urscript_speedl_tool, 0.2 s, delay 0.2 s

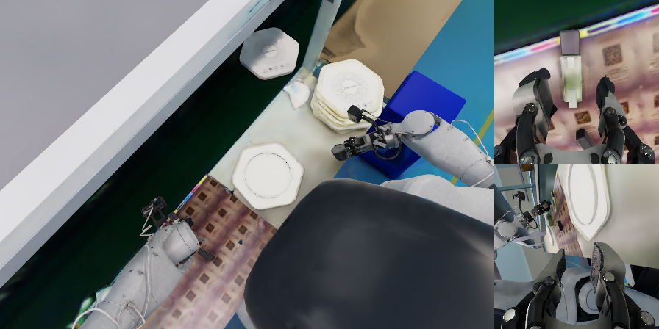R 293 852 315, -89 43 -14, 42 90 7, 30. L -226 923 81, -21 93 29, 80 0 59, 51. Camera 967, 0 95 30, 100 0 0

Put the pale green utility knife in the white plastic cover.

speedl(in_tool([0.000, 0.000, 0.000, 0.00, 0.00, 0.00]), a=5) # right
rq_move(190) # right
speedl(in_tool([-0.005, 0.004, 0.022, 0.00, 0.00, 0.00]), a=5) # left
rq_move(149) # left
